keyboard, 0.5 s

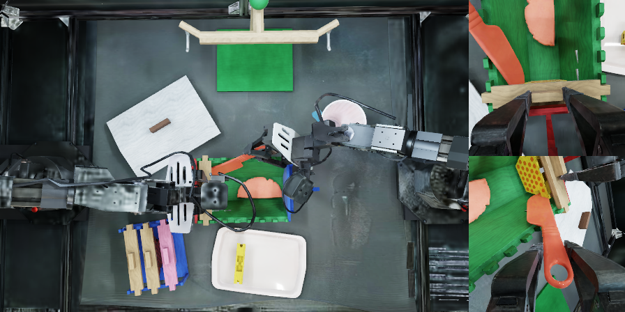R 19 766 56, -79 60 -12, -60 -73 32, 21. L -84 791 -24, 43 90 0, 1 0 -100, 33. Camera 900, -2 100 7, 100 2 0

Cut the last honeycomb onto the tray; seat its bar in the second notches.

R> d8 f1 s1 x21 L> x33
